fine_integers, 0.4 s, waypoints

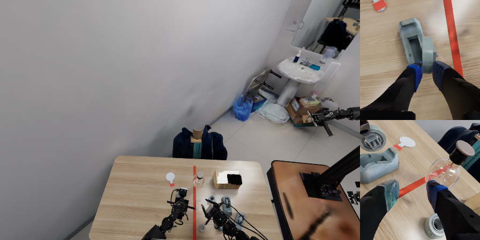R 298 -55 155, 72 63 -28, 69 -64 34, 32. L 303 77 139, 53 -9 -84, -17 -99 0, 12. Camera -69 66 1278, 68 4 -73, 6 -100 -1
29809,-5499,15482,-20220,-12188,-17397,3164,30342,7745,13933,29581,-2567,8697,1166

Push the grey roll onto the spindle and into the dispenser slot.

31832,-8210,14989,-23530,-10014,-15054,3262,31298,8396,11713,30482,517,7602,0
